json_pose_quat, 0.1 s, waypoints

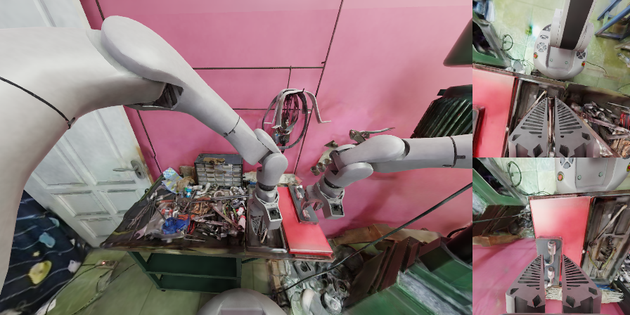R 460 -309 138, 33 -8 -94, 10 99 -5, 45. L 366 -65 116, -1 3 -100, -17 98 3, 16. Base. Camera 46 24 649, 86 1 -50, 1 -100 0
{"right": {"position": [0.460, -0.309, 0.138], "rotation": [0.171, 0.042, 0.984, -0.035], "gripper": 0.045}, "left": {"position": [0.366, -0.065, 0.116], "rotation": [0.006, 0.087, -0.996, -0.014], "gripper": 0.016}, "base": [0.000, 0.000, 0.000]}

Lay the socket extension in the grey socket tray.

{"right": {"rotation": [0.168, 0.044, 0.984, -0.034], "gripper": 0.046}, "left": {"position": [0.359, -0.055, 0.107], "rotation": [0.000, 0.000, -0.999, -0.051], "gripper": 0.000}, "base": [0.000, 0.001, -0.001]}
